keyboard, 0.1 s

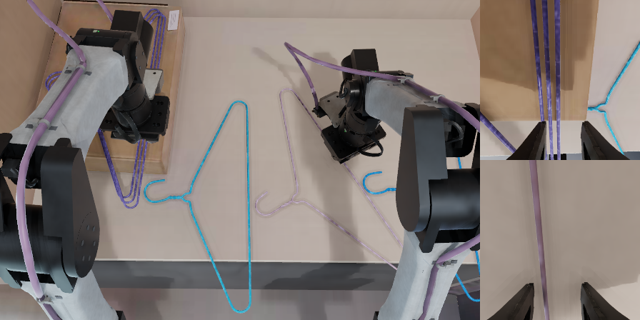R 209 821 357, 0 100 3, 88 -2 47, 33. L -164 712 337, 0 100 0, 100 0 -7, 25. Camera 836, 0 93 38, 100 0 0

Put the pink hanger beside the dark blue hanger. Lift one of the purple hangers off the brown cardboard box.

R> x1 L> x1
